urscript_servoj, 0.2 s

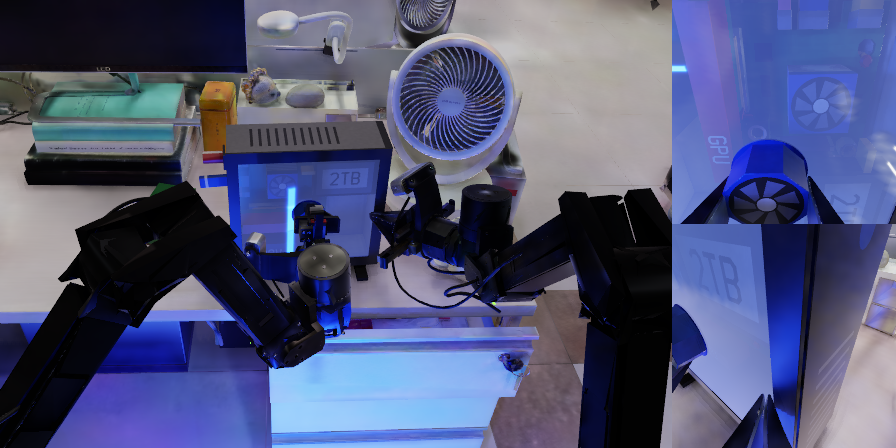R joints 14 116 60 42 -38 -8, 473 -68 125, 58 79 -22, 80 -59 -1, 0. L joints -49 131 66 71 -63 -84, 444 28 131, 97 24 1, -1 0 100, 44. Camera -246 -40 699, 77 4 -64, 9 -99 5
servoj([0.2420, 2.0209, 1.0472, 0.7325, -0.6575, -0.1389]) # right
rq_move(255) # right
servoj([-0.8626, 2.2928, 1.1591, 1.2387, -1.0927, -1.4661]) # left
rq_move(127) # left

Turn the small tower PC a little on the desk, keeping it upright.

servoj([0.2210, 2.0354, 1.1022, 0.6942, -0.6990, -0.1715]) # right
servoj([-0.9023, 2.3060, 1.1924, 1.2221, -1.1942, -1.4600]) # left
rq_move(255) # left
